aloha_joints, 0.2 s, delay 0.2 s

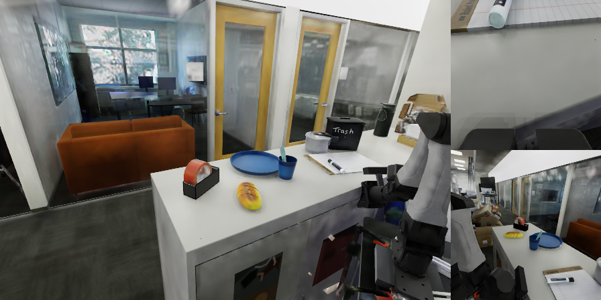R joints -80 96 20 36 -27 -17, 118 -299 -89, 56 -59 -57, -75 -66 -5, 0. Camera 197 624 434, 49 -79 -37, -85 -53 2
[-1.400, 1.673, 0.348, 0.629, -0.473, -0.297, 0.00]

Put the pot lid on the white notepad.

[-1.551, 1.467, 0.340, 0.448, -0.562, -0.408, 0.00]
